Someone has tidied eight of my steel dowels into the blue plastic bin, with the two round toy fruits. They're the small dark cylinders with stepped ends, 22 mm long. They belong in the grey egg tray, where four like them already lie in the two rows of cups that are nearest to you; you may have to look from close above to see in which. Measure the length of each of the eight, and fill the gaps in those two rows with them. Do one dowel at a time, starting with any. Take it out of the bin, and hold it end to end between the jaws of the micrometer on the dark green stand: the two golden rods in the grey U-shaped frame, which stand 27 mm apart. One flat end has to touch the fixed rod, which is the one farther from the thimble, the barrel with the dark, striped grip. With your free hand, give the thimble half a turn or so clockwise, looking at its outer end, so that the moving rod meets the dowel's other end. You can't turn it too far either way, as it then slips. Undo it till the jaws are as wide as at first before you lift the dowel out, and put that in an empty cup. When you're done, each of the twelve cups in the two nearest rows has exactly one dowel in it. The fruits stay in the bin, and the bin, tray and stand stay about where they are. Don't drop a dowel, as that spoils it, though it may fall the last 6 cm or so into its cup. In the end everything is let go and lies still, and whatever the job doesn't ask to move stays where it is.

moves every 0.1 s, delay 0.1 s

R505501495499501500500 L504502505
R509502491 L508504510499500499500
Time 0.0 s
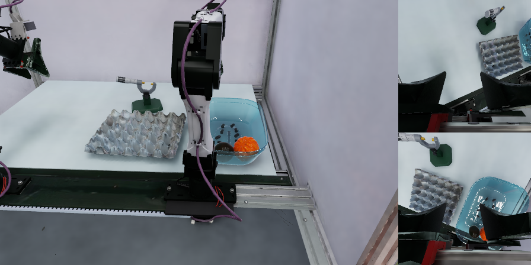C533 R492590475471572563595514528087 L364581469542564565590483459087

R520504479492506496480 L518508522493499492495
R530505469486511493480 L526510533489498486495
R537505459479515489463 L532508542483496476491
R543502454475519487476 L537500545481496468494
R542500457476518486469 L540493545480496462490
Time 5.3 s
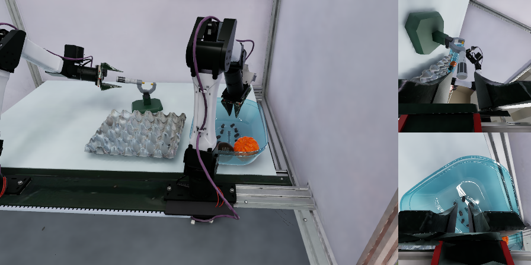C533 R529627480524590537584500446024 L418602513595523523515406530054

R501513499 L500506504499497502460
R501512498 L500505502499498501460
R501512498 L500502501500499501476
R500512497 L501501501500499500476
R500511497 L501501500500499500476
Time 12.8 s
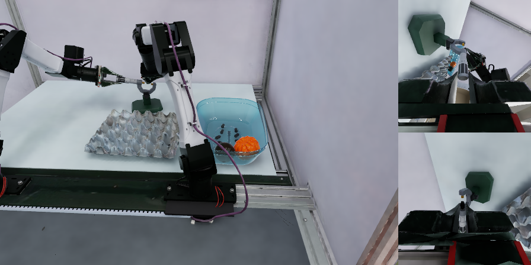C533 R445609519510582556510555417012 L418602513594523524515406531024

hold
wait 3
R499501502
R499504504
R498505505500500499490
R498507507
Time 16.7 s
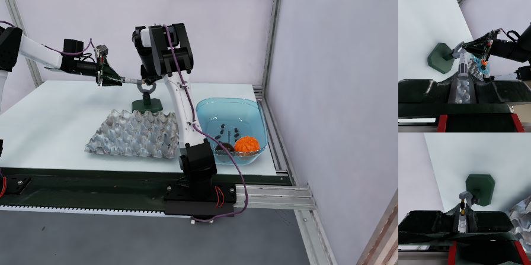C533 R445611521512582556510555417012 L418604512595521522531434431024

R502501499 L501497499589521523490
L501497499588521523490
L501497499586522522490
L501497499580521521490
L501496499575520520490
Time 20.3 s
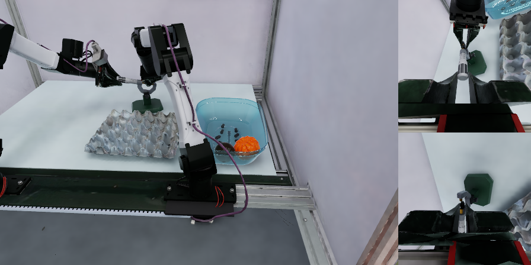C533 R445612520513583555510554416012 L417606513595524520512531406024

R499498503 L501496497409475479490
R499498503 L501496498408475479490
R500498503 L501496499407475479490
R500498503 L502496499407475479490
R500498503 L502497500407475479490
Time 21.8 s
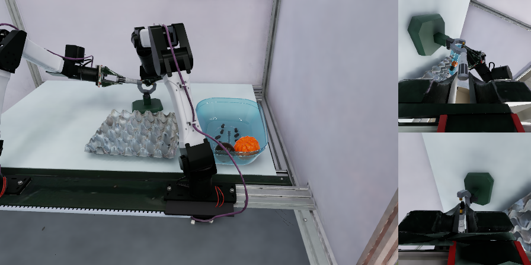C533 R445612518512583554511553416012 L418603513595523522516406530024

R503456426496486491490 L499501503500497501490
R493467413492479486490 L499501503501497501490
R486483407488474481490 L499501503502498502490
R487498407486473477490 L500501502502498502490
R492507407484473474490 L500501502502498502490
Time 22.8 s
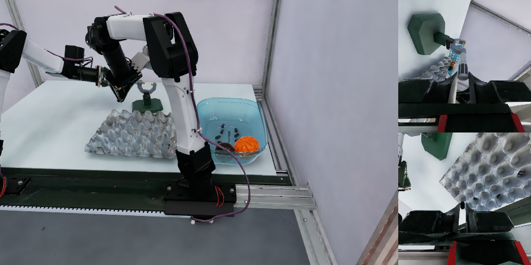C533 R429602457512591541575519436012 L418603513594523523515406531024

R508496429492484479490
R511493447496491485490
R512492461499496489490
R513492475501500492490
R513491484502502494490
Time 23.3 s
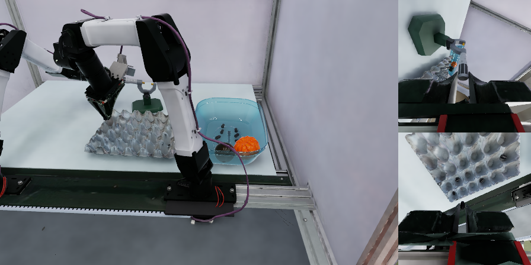C533 R425604435518592536587503451012 L418603513594523524516406530024

R514491490502503494490
R514491493502503495490
R514491496503503495490
R513491497503502496490
R512491498503502496490
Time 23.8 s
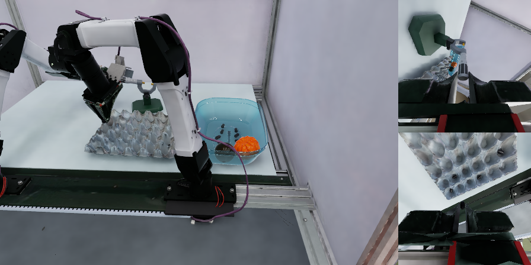C533 R425604432519592535586501449012 L418603513594524524516406530024

R513491499503502496490
R513491499503502496490
R513491499503501496490
R512492499502501496490
R509492499
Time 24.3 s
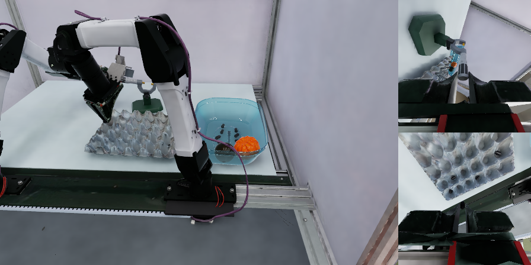C533 R427603432522591536586500449012 L418603513594524524516406530024

R505494500
R502496500
hold
hold
R498501500
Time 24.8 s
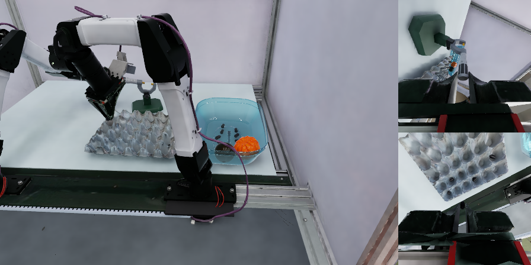C533 R429601432524590537585499448012 L418603513594524524516406530024

R498501500
R498501500
R498501500
R498501500
R498501500
R498501500
R498501500
R494505505
R490509510
R478520524
R467532536
R462542543
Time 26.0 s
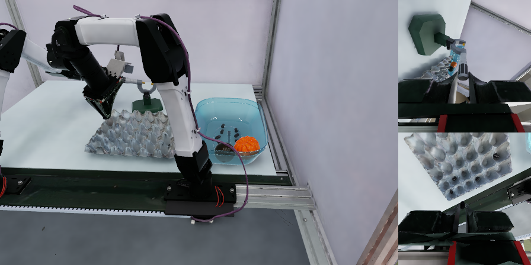C533 R424603435522590538586500449012 L418603513594524524516406531024

R463545546
R472538537
R479530530
R488523520
R493518515
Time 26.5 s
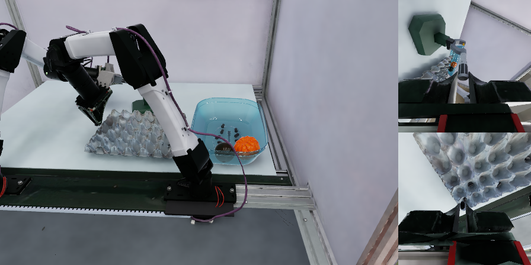C533 R413615447522590537586500449012 L418603513594524524516406531024

R496515512
R498514510
R500512509
R501511508
R502511508
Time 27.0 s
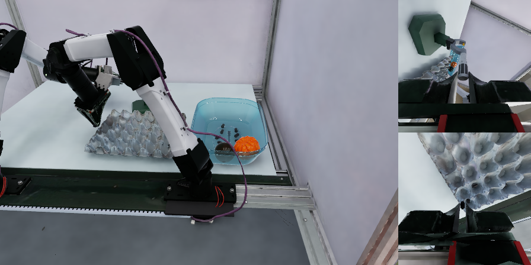C533 R411617448521590538586501449012 L418603513594524524516406531024

R503511508
R503511507
R503509506
R502506503
R501503500
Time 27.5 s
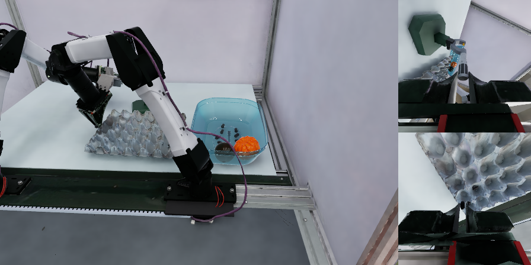C533 R412619450523590537586500448012 L418603513594524524516406531024

hold
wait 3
R501507499
R501514499
R501521499
R500524499
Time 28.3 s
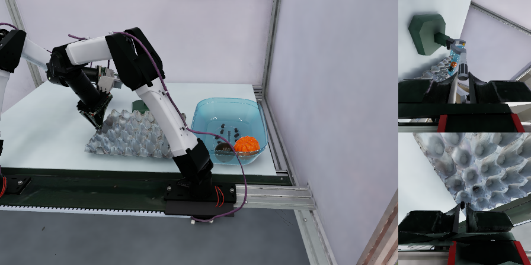C533 R412622450523590537586499449012 L418603513594524524516406531024

R498520500
R497516501
R497510501501500501514
R498506500501500501507
R500504499500500500506
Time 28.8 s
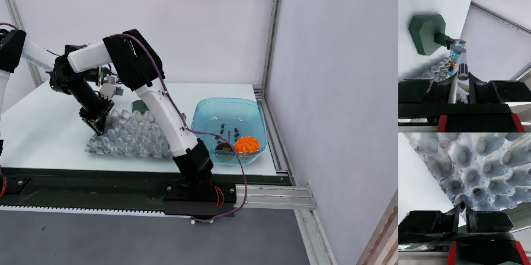C533 R411627451523590537586500449021 L418603513594524524516406531024

R501503499
R501502499
R501502499
R501502499
R500495498
R500487497
R501471496
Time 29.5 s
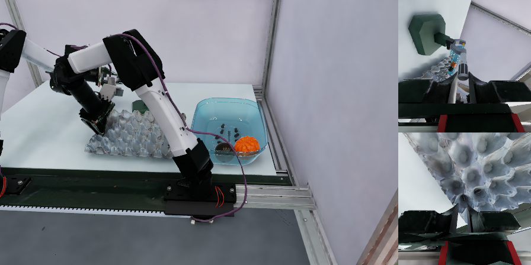C533 R412628450523590537586499449019 L418603513594524524516406531024

R502456496
R517457501
R535464503500500500500
R561475508500497499500
R578476517501496500500
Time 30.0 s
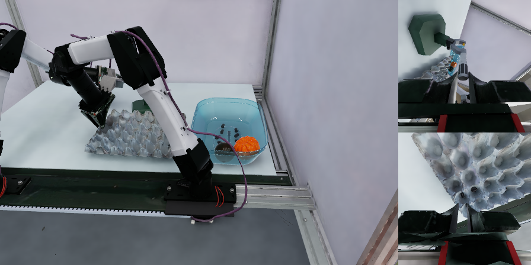C533 R419620450525590536586496449019 L418603513594524524516406531024

R582478525502494503500
R578481529503491504500
R574487529503488504500
R571490528503486504500
R570491528503484504505
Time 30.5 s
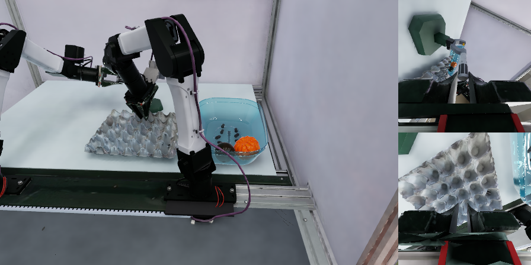C533 R456616459526590534587494451019 L418603513594524524516406531024

R570490529504484505505
R570490529504483504506
R570490530504482504500
R569491531505481504500
R569492532505481504500
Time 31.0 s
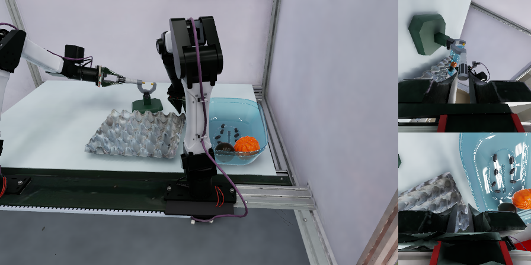C533 R489616468522591534590494457025 L418603513594524524516406531024

R567499531506481503500
R564507532506482503500
R550520532506484502500
R538529530506486502500
R520526527508488502500
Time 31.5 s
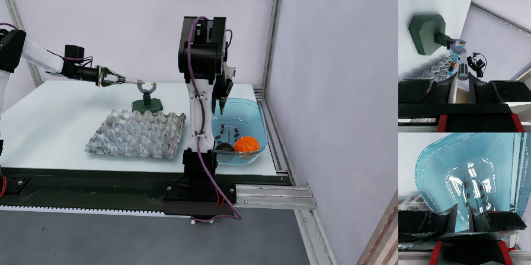C533 R516623473517592534594495466025 L418603513594524524516406531024

R510522523508491502500
R503514521508493502500
R503507520508496502500
R502503517508497502500
R500501515507498502500
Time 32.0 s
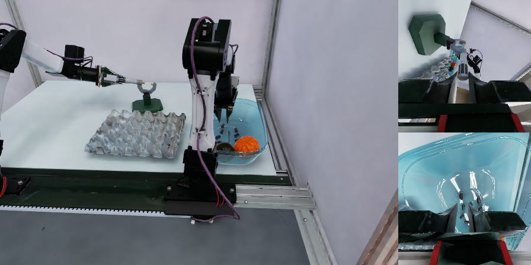C533 R519631476514592537596496472025 L418603513594524524516406531024

R499499512506498502500
R498498512506498502500
R498497511506498502500
R498497510505498503500
R498496510505498503500
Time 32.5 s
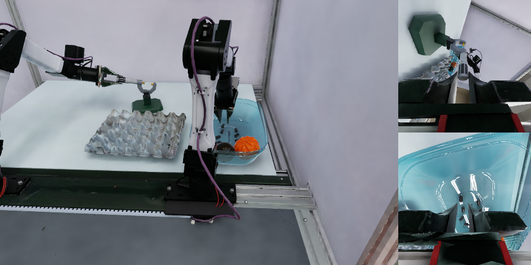C533 R519632477514591538596497473025 L418603513594524524516406531024

R498496509505499502500
R499496508504499501500
R499497505
R500498503
hold
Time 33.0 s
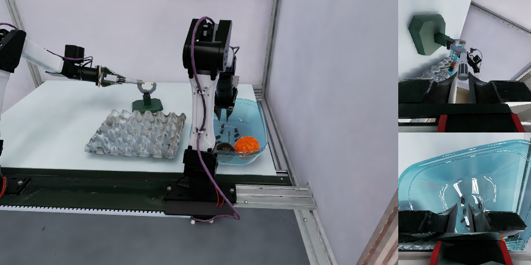C533 R519631479512590542597499474025 L418603513594524524516406531024

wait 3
R500501499500499500500
R498503499500498500500
R498508499
R499512498
R499515498
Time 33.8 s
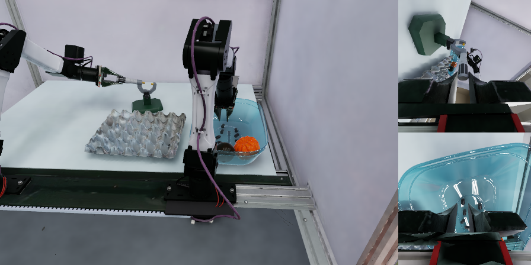C533 R519632479512590543597499475025 L418603513594524524516406531024

R499516499
R499515500
R499514499
R499512499
R499510499
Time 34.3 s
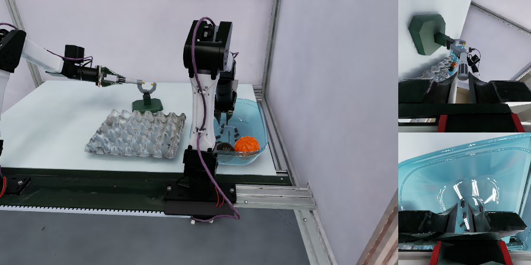C533 R519636479512589543597499476025 L418603513594524524516406531024

R499509498
R499508498
R499507497
R499507497
R499507497
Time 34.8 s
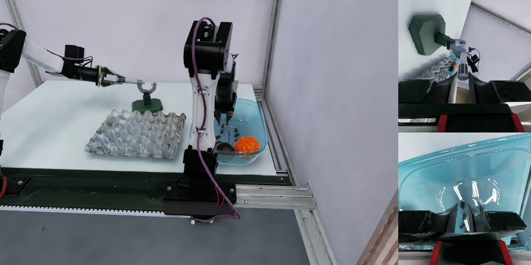C533 R519636480512589544597499476025 L418603513594524524516406531024

R499506497
R499504498498499500475
R499501499499499500475
R499500500500500500484
R499500500500500500489
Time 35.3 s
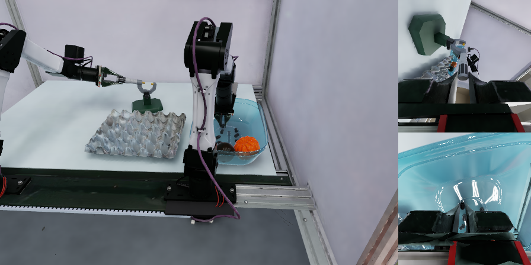C533 R519638479511590543597499476011 L418603513594524524516406531024

R500500500500500500489
R499500500500500500489
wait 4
R499493500
R500486500
R497466502500501501490
R493446503500502502490
R479430513504511506490
R466424519507519510490
R449435521508527516490
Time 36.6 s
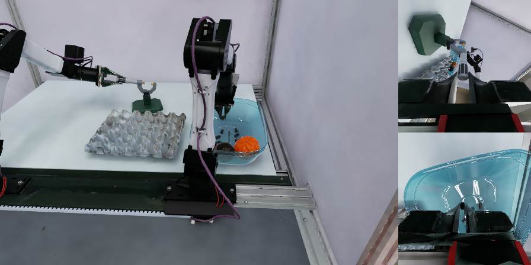C533 R516624483510589544595503470011 L418603513594524524516406531024

R440450521507533520490
R438464521506539523490
R439470524507542524490
R440474529508544524490
R441479532507545523490
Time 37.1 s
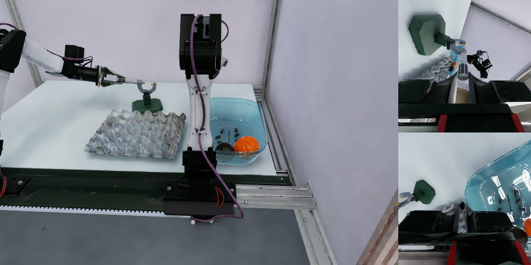C533 R490610493504587550575530441011 L418603513594524524516406531024

R441480535507545523490
R442479537508545523490
R442480538509544522490
R443480539509543521490
R446486539507535515490
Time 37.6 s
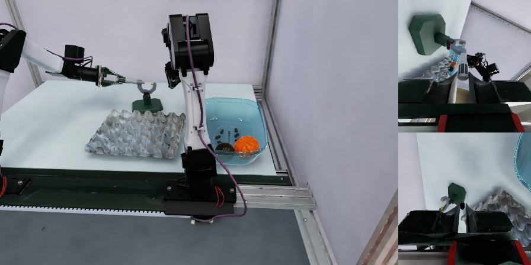C533 R464606506504585553532549419012 L418603513594524524516406531024

R450491537506527510490
R464498529504519505490
R475503521502513501490
R488503513501509499490
R493501511501507498490
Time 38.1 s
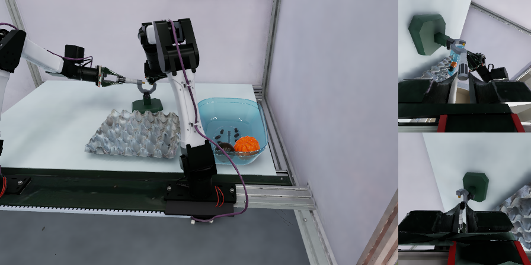C533 R447609517506584555511554416012 L418603513594524524516406531024

R497499507502505498490
R498496505502504498490
R499495504502503498490
R499494504502503498490
R499493504502503498490
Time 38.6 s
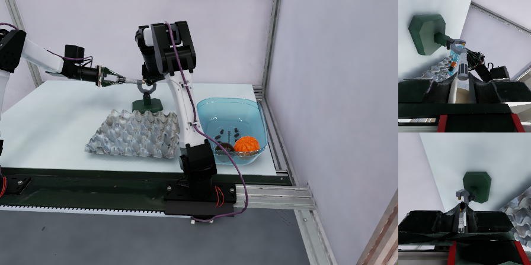C533 R445611519507584554509553416012 L418603513594524524516406531024

R500492504503503497490
R500491503503502497490
R501491502503502497490
R501491502502502498490
R501492502502502498490
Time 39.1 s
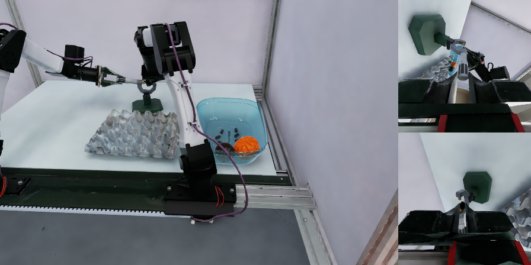C533 R445611519508583555509554416012 L418603513594524524516406531024

R501493502
R502499500
R502502498
R501502498
R500502499
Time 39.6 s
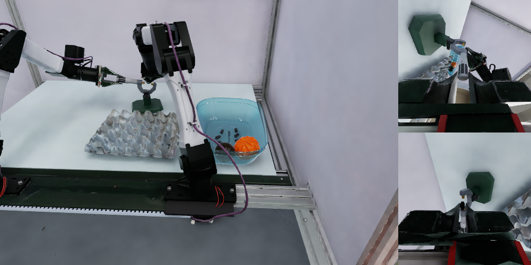C533 R445609520510582556508555417012 L418603513594524524516406531024

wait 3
R499503501
R498506503
R498507504
R497507505499500500490
R497504505
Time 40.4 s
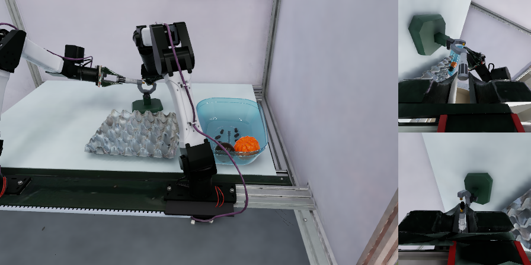C533 R445612520511583554509553416012 L418603513594524524516406531024

R497500505
R498499503
R498498503
R498498503
R499498502
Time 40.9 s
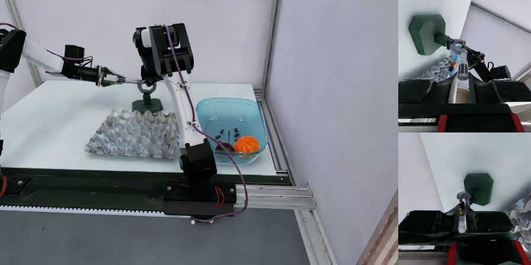C533 R445613521511583554509553416012 L418603513594524524516406531024

R499497502
R499497502
R499497502
R499497502
R499498502
R499498501
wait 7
R500499501
R501500501501500499490
R503500501
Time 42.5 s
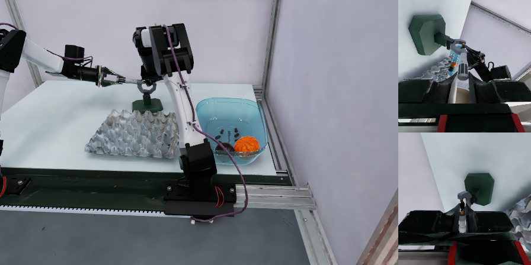C533 R445612521511583555508554416012 L418603513594524524516406531024

R505500501500501498490
R506501501 L501500500514504503490
R506501501 L500500500527507506490
R507502501 L500500500548512511490
R507503500 L500500500564516515490
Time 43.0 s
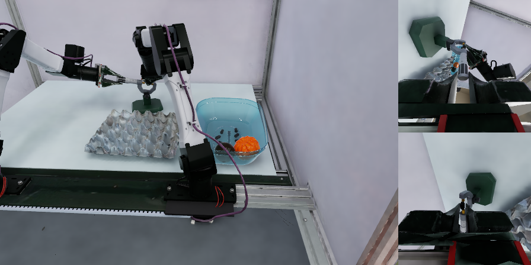C533 R444611522511582556508555417012 L418603513594523523520403514024

R506504499 L500500501576519519490
R506504499 L499499501582519521490
R506504499 L500499501585520521490
R506504499 L500498500587520522490
R504504498 L500498500588520522490
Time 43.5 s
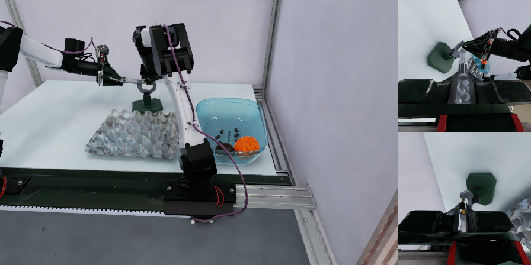C533 R445611522511582556508555417012 L418604512595522521530435431024

R503503498 L500497498588520522490
R502502498 L500496498586520521490
R502501499 L501496497583520521490
R501501499 L501496496577520520490
R501501499 L501496495572518519490
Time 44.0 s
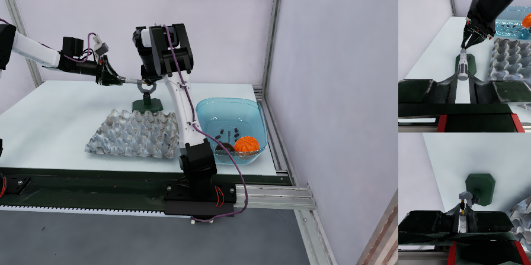C533 R445612522512583555509554416012 L417606513595523521514530406024

R501501499 L501496494565517517490
R501501499 L501497494560515515490
R501502499 L501497493554514514490
R501501499 L501497493550513513490
R500501499 L502498492546512513490
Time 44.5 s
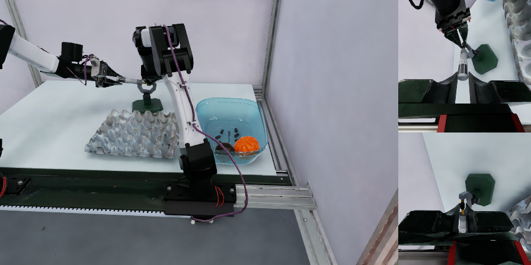C533 R445612522512583555509554416012 L417606514595524521490585449024

R498501498 L501498492544511512490
R497501497 L501499492541511511490
R496502497 L501499492538510510490
R498501498 L501499492526508507490
R499501498 L501500492516506504490
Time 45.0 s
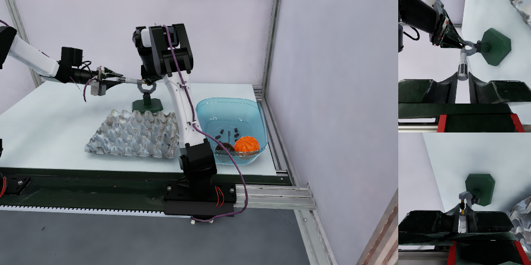C533 R445612522512583555509554417012 L417606515594526523474597495024

R499501498 L502500492508505502490
R499501498 L501500492504504501490
R499502498 L501500492501503500490
R499501498 L502500491500503500490
R499501498 L501500491499503499490
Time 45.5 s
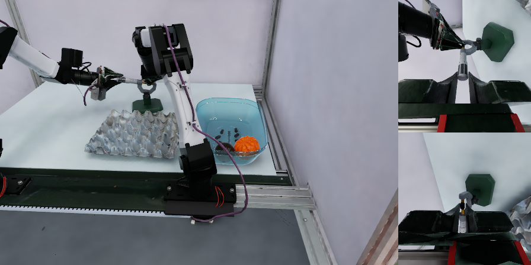C533 R445612522513582555509554417012 L417606516593526524472596503024

R499501498 L501500492499503499490
R499501499 L501501492498502499490
R499501499 L501501493497502499490
R499501499 L501501493496502499490
R499501499 L501501493496502499490
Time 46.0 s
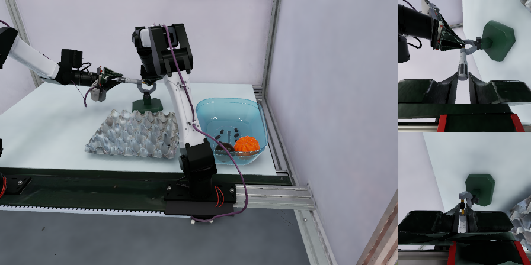C533 R445612522513582555508554417012 L417606516593526525472596506024

R499501499 L501501493496502499490
R499501499 L501501493496502500490
L501501493496502500490
L501501493496503500490
L501501494496503500490
L501501494496503500490
L501501494496503500490
R498501499500499501490 L502501494482499496490
R497500499 L502501493469496492490
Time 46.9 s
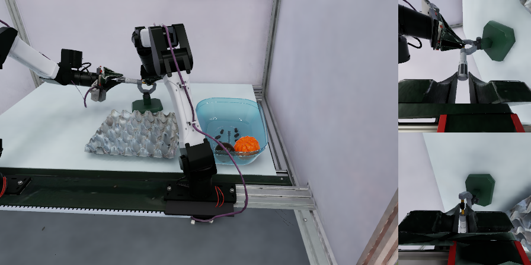C533 R445612522513582555508554416011 L417606515593526525472596504024

R498501499 L501501494447490487490
R498501498 L502500494431486483490
L503500495420483480490
L503500495415482478490
R498498503 L502499495413481478490
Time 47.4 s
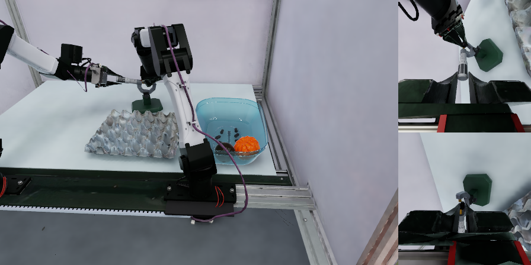C533 R445612520513584553509552415012 L417606514594526524494578438024

R498498504502499502490 L503498495412481477490
R499498504502499502490 L505498496412481476490
R498498504 L505497496413481476490
R499498503 L505497497413481476490
R499497503 L505496498413481476490
